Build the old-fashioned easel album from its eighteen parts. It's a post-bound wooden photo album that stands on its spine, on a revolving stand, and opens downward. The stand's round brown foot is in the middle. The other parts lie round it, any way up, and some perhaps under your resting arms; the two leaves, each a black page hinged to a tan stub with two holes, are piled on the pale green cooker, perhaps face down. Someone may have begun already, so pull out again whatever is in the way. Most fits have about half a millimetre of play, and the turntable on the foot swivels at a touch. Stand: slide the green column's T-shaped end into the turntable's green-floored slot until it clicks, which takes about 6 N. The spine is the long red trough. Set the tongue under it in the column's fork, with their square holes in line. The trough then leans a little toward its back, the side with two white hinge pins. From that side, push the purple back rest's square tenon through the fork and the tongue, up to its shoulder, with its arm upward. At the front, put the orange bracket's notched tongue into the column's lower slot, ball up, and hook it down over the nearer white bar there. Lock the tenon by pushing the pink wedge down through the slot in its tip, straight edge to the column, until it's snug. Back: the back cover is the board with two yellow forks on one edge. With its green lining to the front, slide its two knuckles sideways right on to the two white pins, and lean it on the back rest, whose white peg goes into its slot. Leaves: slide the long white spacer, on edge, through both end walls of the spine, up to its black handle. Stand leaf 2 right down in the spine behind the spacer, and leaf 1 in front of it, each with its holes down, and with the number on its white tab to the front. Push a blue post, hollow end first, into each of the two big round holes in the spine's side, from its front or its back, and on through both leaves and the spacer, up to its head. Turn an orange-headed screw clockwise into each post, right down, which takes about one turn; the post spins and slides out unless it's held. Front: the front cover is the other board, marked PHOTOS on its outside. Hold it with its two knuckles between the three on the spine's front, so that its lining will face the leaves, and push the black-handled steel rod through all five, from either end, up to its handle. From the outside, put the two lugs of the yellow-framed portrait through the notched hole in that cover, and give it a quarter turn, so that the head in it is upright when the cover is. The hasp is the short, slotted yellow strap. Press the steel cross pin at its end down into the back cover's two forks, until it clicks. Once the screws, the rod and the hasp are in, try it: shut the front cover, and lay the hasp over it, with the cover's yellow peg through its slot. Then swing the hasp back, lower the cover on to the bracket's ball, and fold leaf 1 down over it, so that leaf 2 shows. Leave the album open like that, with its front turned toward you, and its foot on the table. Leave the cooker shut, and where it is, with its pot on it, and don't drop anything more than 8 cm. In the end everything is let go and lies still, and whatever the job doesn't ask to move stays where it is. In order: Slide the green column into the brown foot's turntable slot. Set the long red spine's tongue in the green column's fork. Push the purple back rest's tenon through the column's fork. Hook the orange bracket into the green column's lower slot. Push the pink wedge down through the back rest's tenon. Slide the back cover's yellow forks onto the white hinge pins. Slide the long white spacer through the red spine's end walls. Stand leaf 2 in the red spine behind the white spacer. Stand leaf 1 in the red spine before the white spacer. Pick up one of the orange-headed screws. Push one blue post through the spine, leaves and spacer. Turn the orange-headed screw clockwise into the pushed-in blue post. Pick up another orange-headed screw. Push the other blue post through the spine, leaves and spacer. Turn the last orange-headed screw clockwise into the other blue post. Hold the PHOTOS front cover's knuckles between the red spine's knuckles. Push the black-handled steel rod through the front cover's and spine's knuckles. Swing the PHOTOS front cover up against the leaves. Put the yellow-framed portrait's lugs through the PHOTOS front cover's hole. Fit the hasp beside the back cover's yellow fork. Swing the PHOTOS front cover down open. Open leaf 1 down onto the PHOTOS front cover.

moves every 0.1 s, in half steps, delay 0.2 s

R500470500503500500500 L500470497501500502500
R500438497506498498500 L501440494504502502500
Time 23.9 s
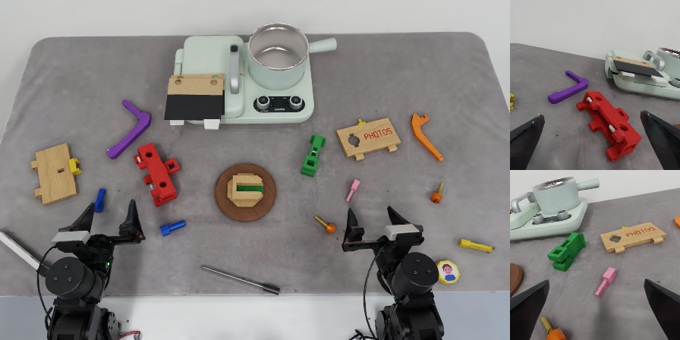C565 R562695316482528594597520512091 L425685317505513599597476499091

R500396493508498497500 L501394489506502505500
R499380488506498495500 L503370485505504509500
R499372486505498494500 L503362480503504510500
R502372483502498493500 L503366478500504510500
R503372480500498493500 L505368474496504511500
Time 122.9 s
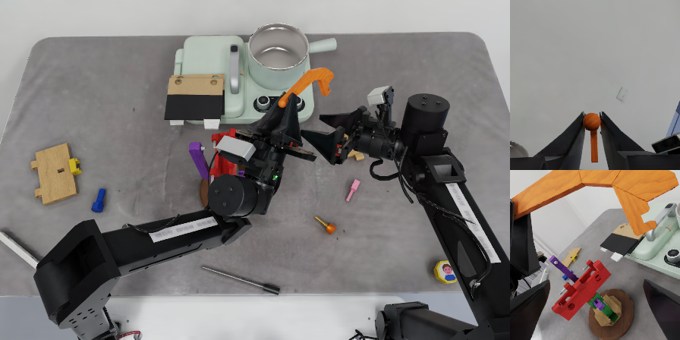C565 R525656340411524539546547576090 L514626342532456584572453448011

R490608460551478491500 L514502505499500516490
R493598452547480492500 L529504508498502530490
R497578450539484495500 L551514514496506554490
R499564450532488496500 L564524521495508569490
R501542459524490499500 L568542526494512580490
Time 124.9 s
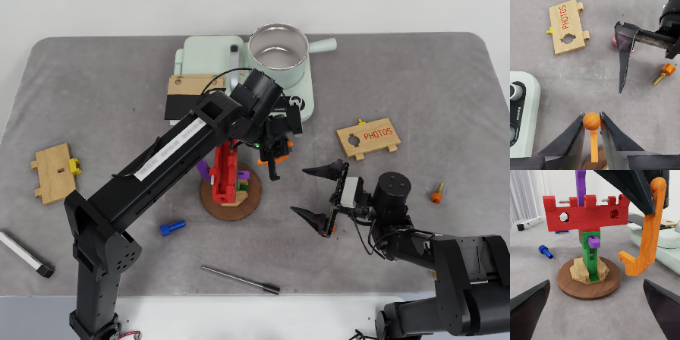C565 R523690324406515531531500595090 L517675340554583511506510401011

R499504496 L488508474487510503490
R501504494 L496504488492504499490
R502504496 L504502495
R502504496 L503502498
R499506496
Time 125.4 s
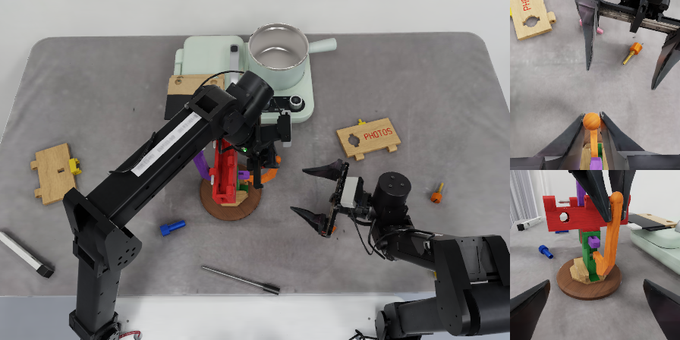C565 R523690324406515531531500595090 L513677335551586500499501400012

R499506496 L503502498
R502504496 L503502498
R502504496 L503502498
R501504494 L503502498
R501504494 L503502498
R499504496
R499504496
R501504494
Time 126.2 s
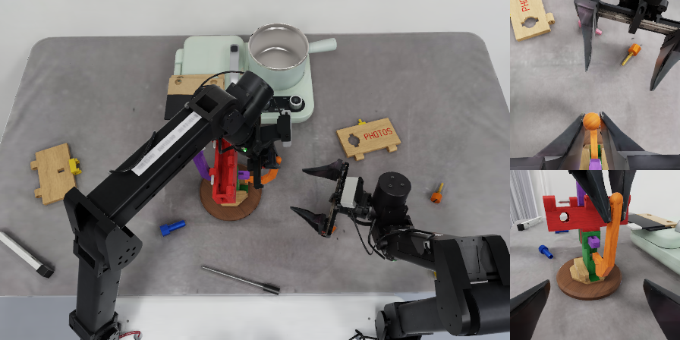C565 R523691324406515531531500595090 L513677335552585499499500400012

R502504496 L494500499
R502504496 L489500499
R501504494 L489498499
R499504496 L487494500
R499506496 L487494500502504499490
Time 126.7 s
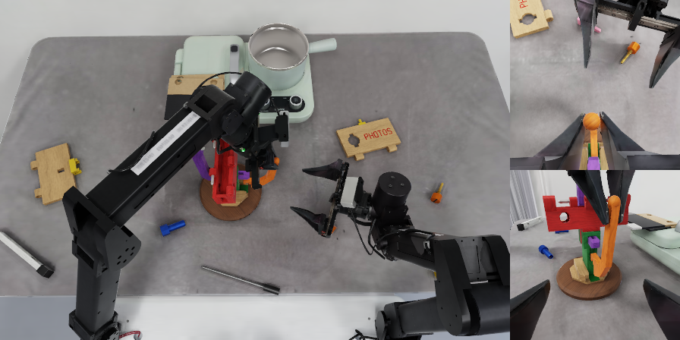C565 R523691324406515531531500595090 L512677334552586499500499400012

R501506494 L490496500
R502504496 L496498498
R501504494 L499496496
R501504494 L499498496
R499504496 L499498496
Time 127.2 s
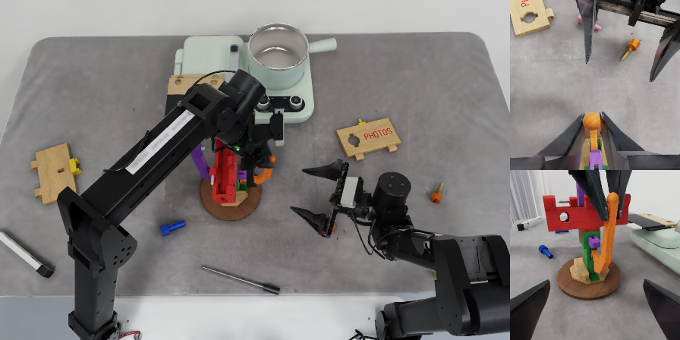C565 R523691324406515531531500595090 L510677335552585498498499400012

R499506496 L499496496
R502504496 L499496496
R502504496 L499496496
R501504494 L500496497
R499504496 L500498497
R499506496 L500498497
R501506494 L500496497
R502504496 L500498497
R502504496 L500498497
R501504494 L500498497
R499504496 L500496497
R499504496 L500496497
R501506494 L500498497
R502506496 L500498497
R501506494 L500496497
R499504496 L500496497
R499504496 L500498497
R502506496 L500498497
R502506496 L500496497
R499504496 L500496497
R499504496 L500496497
R502504496 L500496497
R502504496 L500498497
R499504496 L500496497
R499504496 L500494497
R502504496 L499492496
R502504496 L502492496
R499504496 L502494496
R499504496 L500496497
R502504496 L500496497
R502504496 L500496497
R499504496 L502496496
R499504496 L502496496
R502504496 L500496497
R502504496 L500496497
R499504496 L500496497
R499504496 L502496496
R502504496 L500496497
R502504496 L500496497
R499504496 L500496497
R499504496 L495496496502502499505
R502504496 L489496496
R502504496 L486496498
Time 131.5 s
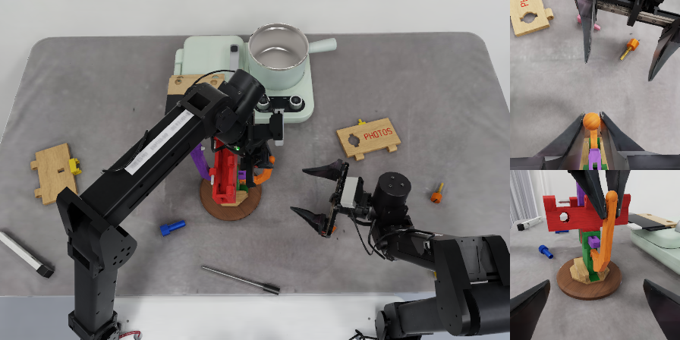C565 R523691324406515531531500595090 L510677334552585498498499400012

R499504496 L490496500
R499504496 L493498500
R502504496 L496500501
R502504496 L496500501
R499504496 L496500501
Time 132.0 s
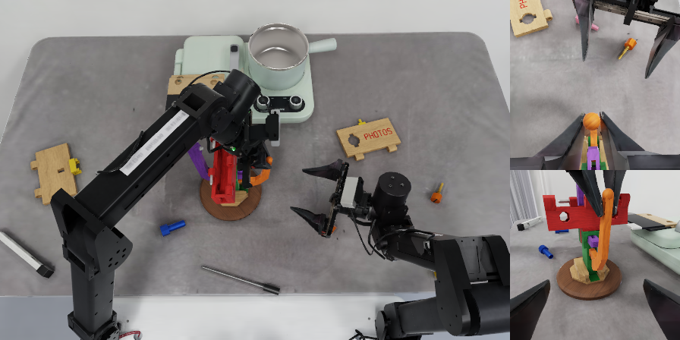C565 R523690324406515531531500595090 L509676334553585498497499400012

R499504496 L496500501
R501504494 L496500501
R502504496 L496500501
R502504496 L496500501
R499506496 L496500501
R499506496
R502504496
R502504496
R499504496
R499504496 L498500501
R501504494 L498498501
R502504496
R502504496 L497500500
R499504496
R499504496 L496500498
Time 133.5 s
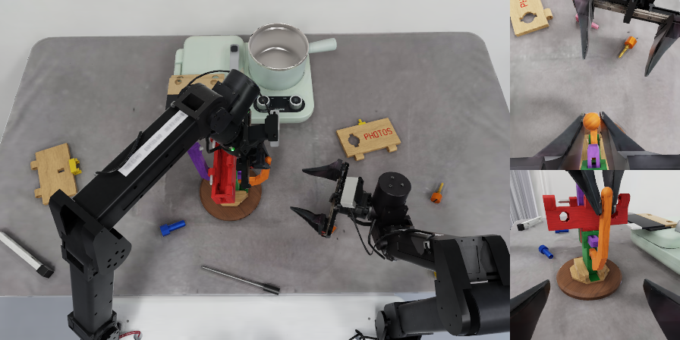C565 R523691324406515531531500595090 L508676334553585498497500400012

R501504494 L496500498
R502504496 L497498500
R502504496 L497500500
R499504496 L497500502
R499504496 L497500502
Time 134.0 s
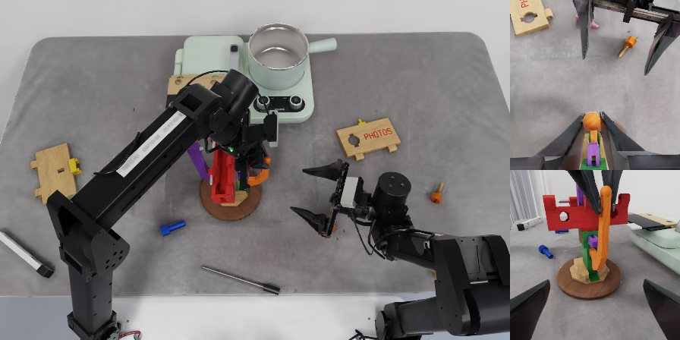C565 R523691324406515531531500595090 L508675334553585499497500400012

R501504494 L498500504
R502504496 L500502500
R501504494 L506498498
R499504496 L508498497
R499504496 L508498497
R502504496 L508498497
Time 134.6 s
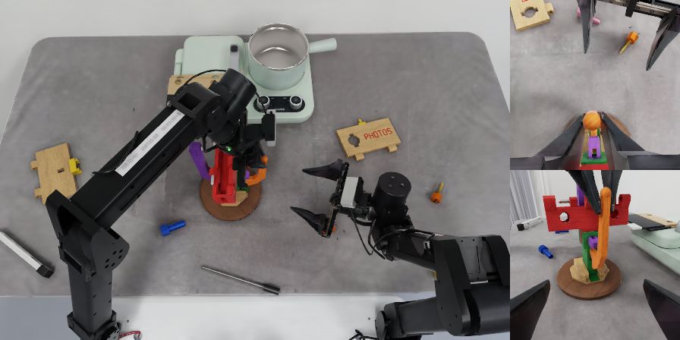C565 R523691324406515531531500595090 L506676334551586499498500400012

R502504496 L509498498
R499504496 L509496498
R499506496 L508496497
R501506494 L508496497
R502504496 L509496498
R502504496 L509496498
R499504496 L508496497
R499504496 L508496497
R502504496 L509496498
R502504496 L509496498
R499504496 L508496497
R499504496 L503496498
R502504496 L496498498499502498500
R502504496 L493498498
R499504496 L490498497
R499504496 L486498498
R501504494 L487500500
R502504496 L496500498
R502504496 L502498496
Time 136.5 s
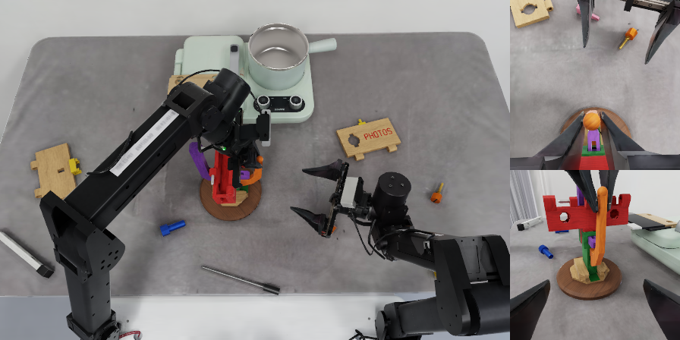C565 R523691324406515531531500595090 L503676334551586499498500400012

R499504496 L503498498
R499504496 L503498498
R501504494 L503498498
R502504496 L503498498
R500504497 L503498498
R499504496 L503498498
R501504494 L503498498
R502504496 L503498498
R499504496 L503498498
R499504496 L503498498
R502506496 L503498498
R502504496 L503504498
R499504496 L502510496
R499504496 L502510496
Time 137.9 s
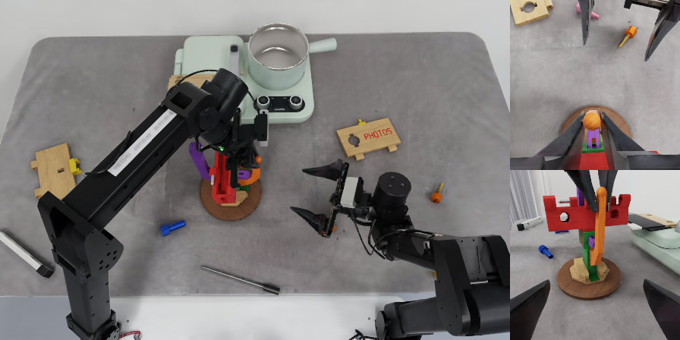C565 R523691324406515531531500595090 L503676334551586499497500400012

R502504496 L500504497
R502504496
R499504496
R499504496
R502504496
R502504496
R499504496
R499504496
R502504496
R502504496
R499504496
R499504496
R501504494
R502504496 L502496499500500500519
R500504497 L500492497500500500519
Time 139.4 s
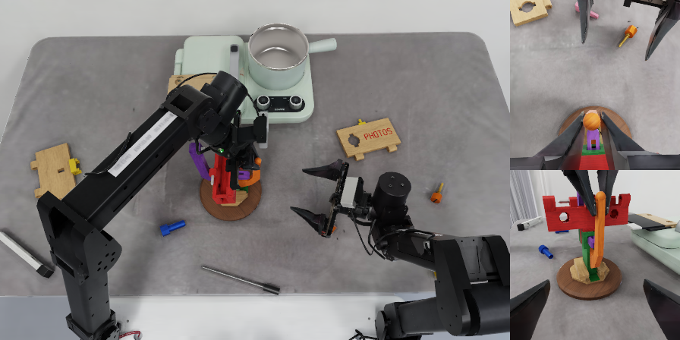C565 R523691324406515531531500595090 L503677334552586498497500400012

R499506496 L501492502503500500511
R501504494 L501494504
R502504496 L502496506
R499504496 L502496506
R499504496 L500498507
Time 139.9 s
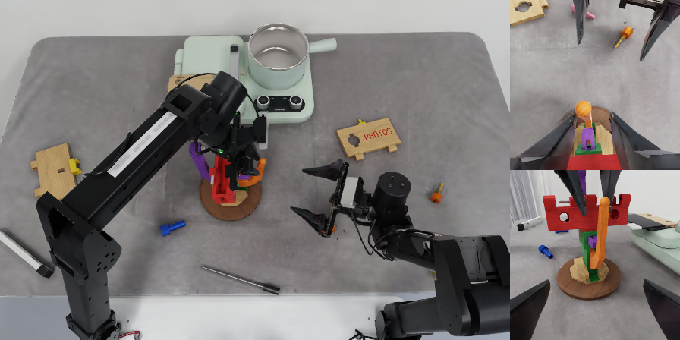C565 R523691324406515531531500595090 L503677333552585497497498400029

R502504496 L500498507
R502504496 L500498507
R499504496 L500498507
R499504496 L500498507
R502504496 L500498507
R502504496 L500498507
R499506496 L501498504
R499504496
R499504496
R502504496
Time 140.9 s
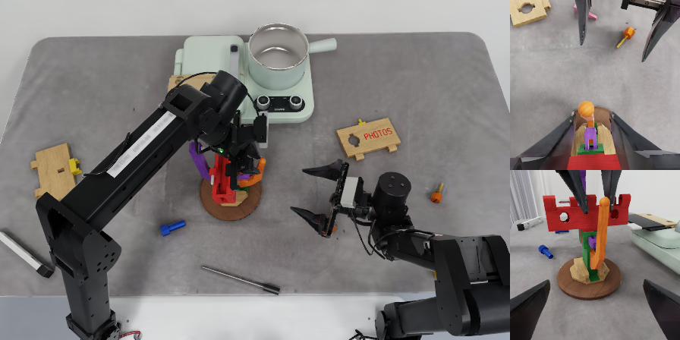C565 R523691324406515531531500595090 L503676333552586498497499400029

R513510507490502497460 L488480501500500500540
R525516516484504495460 L477458503500500500540
R540522530468510492460 L460430503502500496540
R550526535457514490479 L450412501504500495527
R554530541441524489492 L438402502509500483515
R557532542430530491500 L430404501514498472500
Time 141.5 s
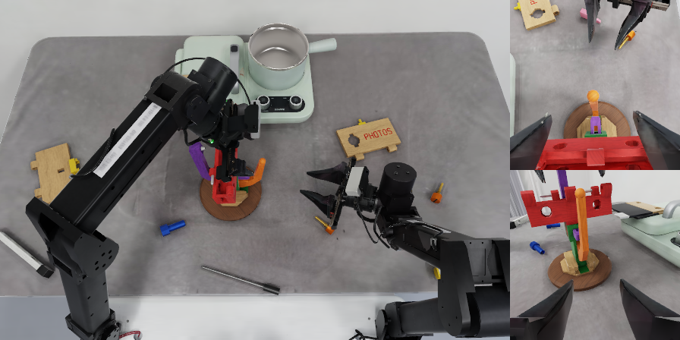C565 R530692331409524534538512592037 L497664336554584502498503400087

R555532539423534489500 L409436499508494468500
R552532531420538488500 L395466495501494469500
R547530522419540487500 L403512492492492473500
R546530517419542487500 L418542485486492475500
R545530509422544484500 L445552484488494481500
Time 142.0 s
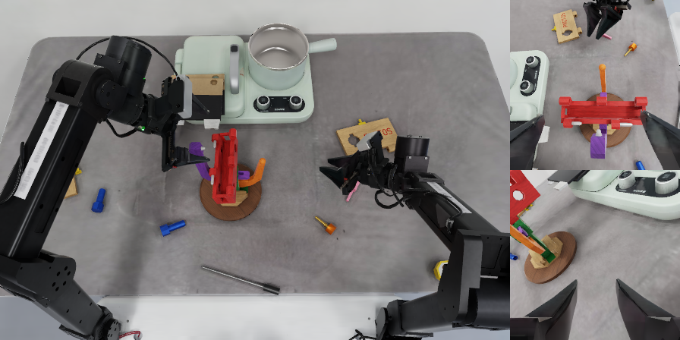C565 R542696343424554537564548560036 L474651335570570510508507401091

R544528504423546481500 L460548488493496485500
R543526497425546477500 L480534490499498488500
R541524491425546474500 L488526494501498492500
R542524483427546470500 L496510498502500493500
R541522478430546468500
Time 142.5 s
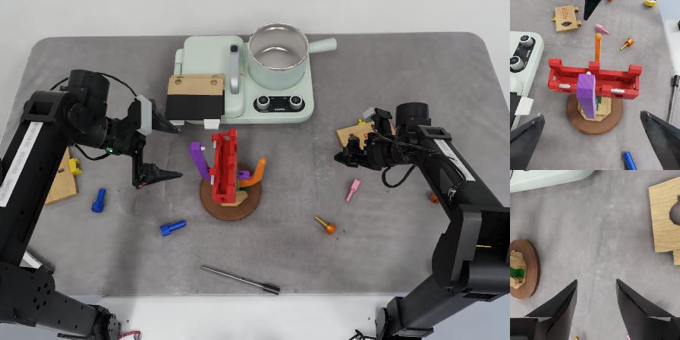C565 R553700349448583522585553503036 L464662333576564509513499401091

R541520471432542467500
R540518467433538466500 L502500496
R534514462440530471500 L500500497
R527512459448522475500
R521508461458514482500
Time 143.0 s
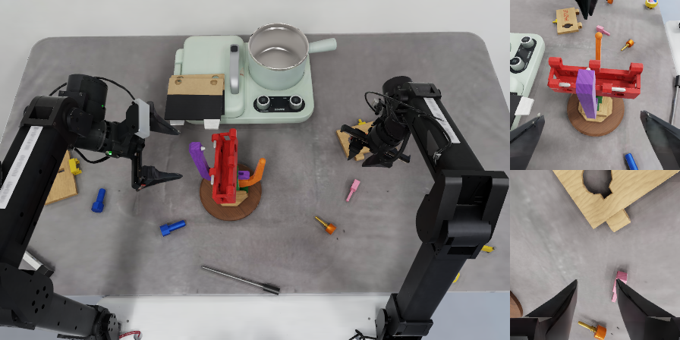C565 R562703348475596491589520459036 L464662333577563510513500401091

R516506465465508487500
R509502473475506494500
R504502479485504497500
R501502484490502497500
R502502486492502499500
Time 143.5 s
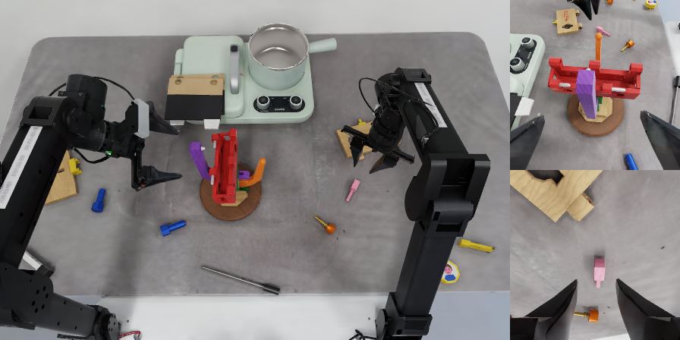C565 R564704344482595474587504451036 L464662333578562510512500401091

R500502487492502499500
R502502486492502499500
R502502486492500499500
R502502486492500499500
R502502486492500499500
R502502486493500500500
R500504487493500500500
R500502490493502500500
R500502490493502500500
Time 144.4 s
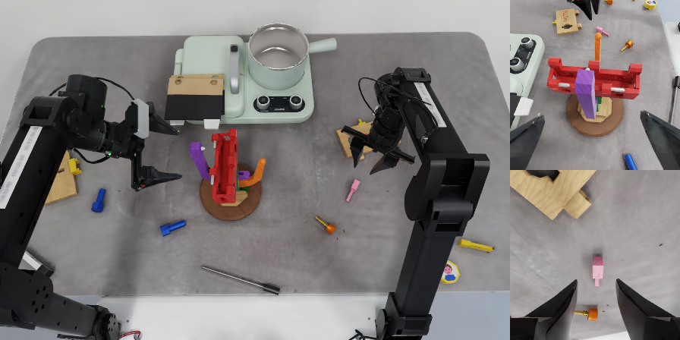C565 R564704344482595474587503451036 L464662333578562510512500401091

R500502490
R500502490
R501502492
R501502492
R500502490
R500502490
R498502491
R500500493
R501500492
R501500492
R496518485497502500500
R493534480
R495526486
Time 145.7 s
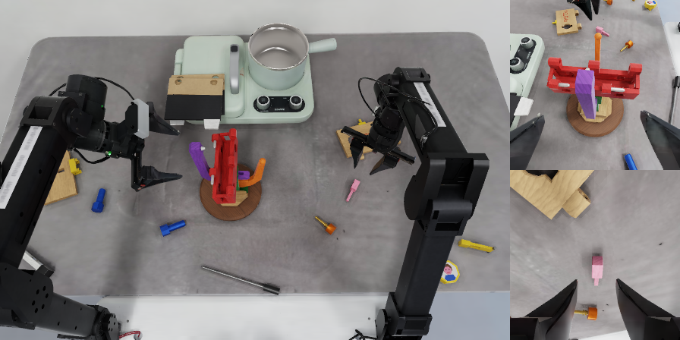C565 R564707342482594472587502451036 L464662333578562510512500401091

R495520491502502499500
R494518489
R494520489
R497518490502502499500
R497512490
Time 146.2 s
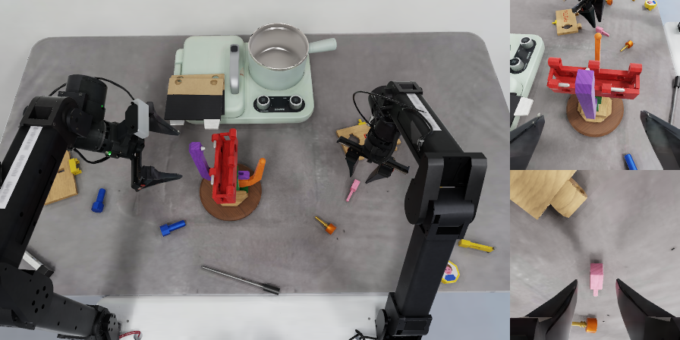C565 R563712340483595473587502451036 L464662333578562510512500401091

R497510492
R497512492
R498512491
R498512491
R500508493
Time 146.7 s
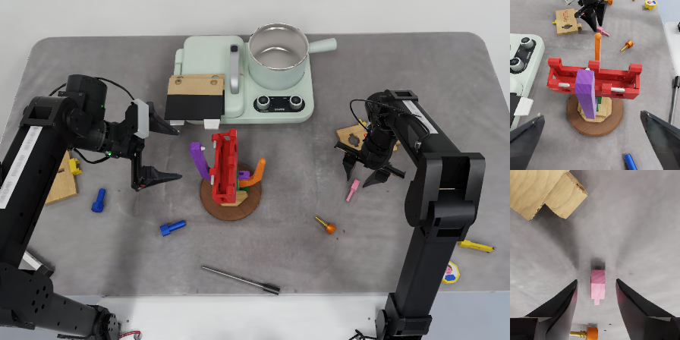C565 R562715340483595475587502451036 L464662333578562510512500401091

R500502493
R500500493
R501500492
R501500492
R501498492
R500498493
R500498493
R501498494
R501498494
R500498493
R501498494
R501498494
R501496489496502501500
R502496486493504500500
R500496487493502500500
R499496488
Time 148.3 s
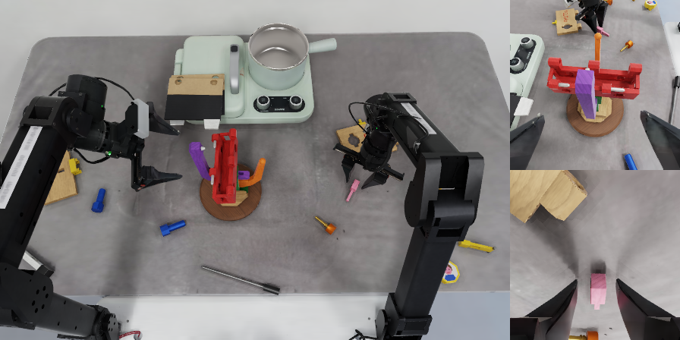C565 R562716339483595474587502451036 L464662333578562510512500401091

R501498492
R501498492
R500498490
R501500492
R500500493
R500498493
R501500492
R500500490
R500500490
R500500490
R500500490
R501500492496502501463
R500500493497502500463
R499500496497502500479
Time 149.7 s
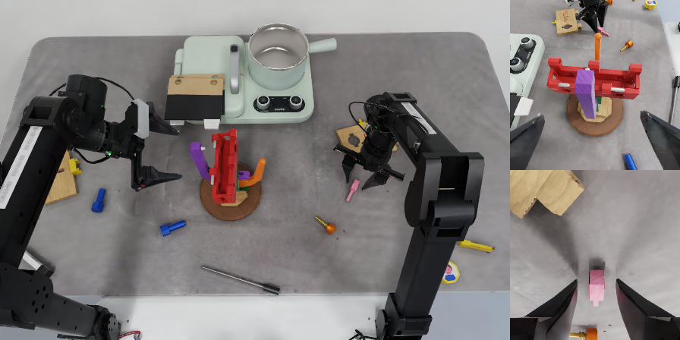C565 R562716338483595473587501451021 L464662333578562510512500401091

R500500497498502501487
R500500497498502501487
R500500497498500501487
hold
hold
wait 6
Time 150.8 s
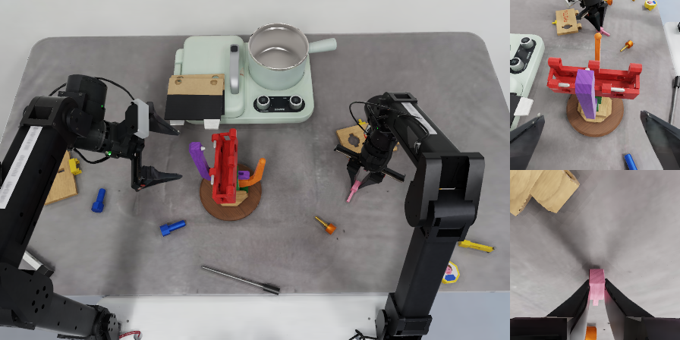C565 R562716338483594472587501450013 L464662333578562510512500401091

R499474498 L514498502493498510500
R499450498 L528496504487496520500
R487428515519486508490 L545492503484488535500
R472420532538472516490 L554492504480482546500
R454416545553460523490 L556488500485476547500
R442420552562454525490 L548490496489472544500
R431420551565452526490 L539488495495472536500
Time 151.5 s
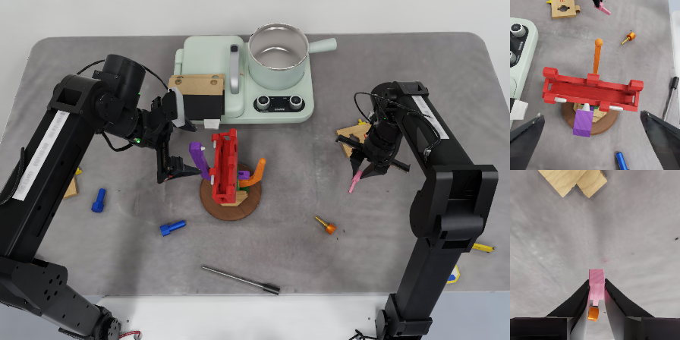C565 R558700342477596487592516464013 L476659333559581507520494402091

R427418549567452524490 L532490496500474530500
R420414544567450524490 L522492496501480522500
R416412539568450523490 L516492498502484516500
R412408530568450523490 L506498501503490510500
R409406522568450523490 L500502503502494506500
